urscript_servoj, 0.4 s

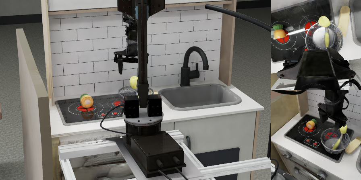R joints -14 -12 36 7 55 -3, 254 -49 126, 20 2 -98, -25 -96 -8, 48. Camera -1036 367 577, 89 -30 -36, -32 -95 0
servoj([-0.2528, -0.2143, 0.6228, 0.1259, 0.9581, -0.0550])
rq_move(36)

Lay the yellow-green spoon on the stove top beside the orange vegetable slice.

servoj([-0.2314, -0.0658, 0.4886, 0.0032, 0.9032, 0.0872])
rq_move(38)
